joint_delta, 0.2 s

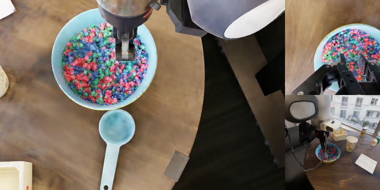R joints -2 -8 2 -127 4 125 15, 527 11 114, 8 6 -99, 31 95 8, 28. Camera 571 235 816, -6 -18 -98, -95 31 0

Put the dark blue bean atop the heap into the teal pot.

R495612500632478431548501
